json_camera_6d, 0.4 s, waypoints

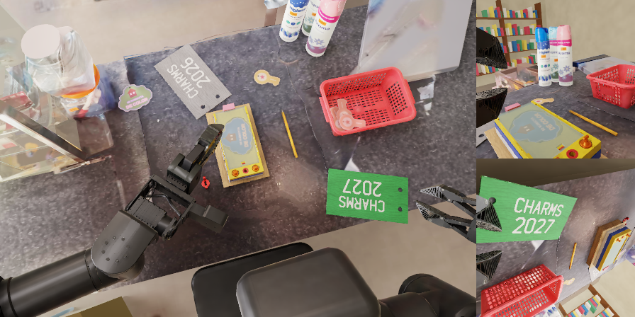R 439 92 854, -67 -36 65, 14 -92 -37, 27. L -45 -65 815, 48 -71 51, -19 49 85, 26. Camera 931, 0 -26 -97
{"right": {"position": [0.439, 0.092, 0.854], "rotation": [-0.733, 0.160, -0.661, 0.136, -0.918, -0.373], "gripper": 0.027}, "left": {"position": [-0.045, -0.065, 0.815], "rotation": [0.854, 0.510, -0.101, -0.190, 0.487, 0.853], "gripper": 0.026}}

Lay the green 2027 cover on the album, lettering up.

{"right": {"position": [0.448, 0.117, 0.855], "rotation": [-0.433, -0.285, -0.855, 0.496, -0.868, 0.039], "gripper": 0.026}, "left": {"position": [-0.052, -0.057, 0.809], "rotation": [0.939, 0.333, -0.082, -0.013, 0.274, 0.962], "gripper": 0.026}}
